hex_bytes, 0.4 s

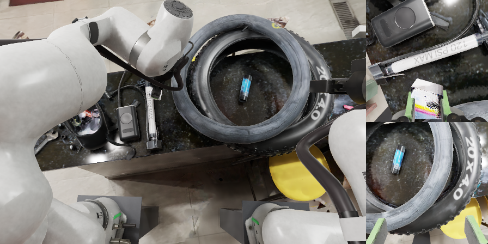R 358 527 272, 2 89 46, 100 -2 -1, 91. L -105 732 363, -26 96 -12, 16 16 97, 32. Camera 923, -2 95 32, 100 2 0

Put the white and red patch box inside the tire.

8008008008008008000005658EE7247BA81F8ACFFF
